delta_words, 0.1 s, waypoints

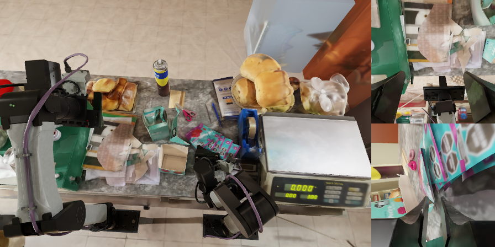R 77 864 289, 13 39 91, 21 89 -41, 18. L -300 583 287, 3 88 47, 100 1 -8, 87. Camera 894, 1 90 43, 100 -1 0

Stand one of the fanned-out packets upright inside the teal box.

R left 4 up 3 away 4 tipaway 1 tipleft 1 close 18 L right 0
